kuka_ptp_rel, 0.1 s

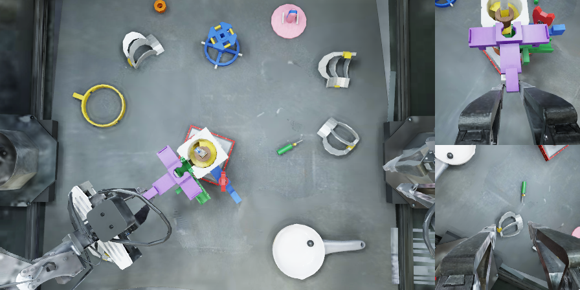R joints 8 -52 42 0 72 -31, -25 -277 243, -6 44 -90, 78 59 23, 37. L joints -36 -10 40 53 58 -103, -68 137 158, 42 -56 -71, -80 -60 1, 14. Camera -4 6 721, 6 0 -100, 0 -100 0

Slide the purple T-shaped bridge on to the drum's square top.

R: GRIP(37.3)
L: PTP_REL {A1 -0.01, A2 0.08, A3 -0.08, A4 0.00, A5 0.02, A6 -0.02}
L: GRIP(0.0)
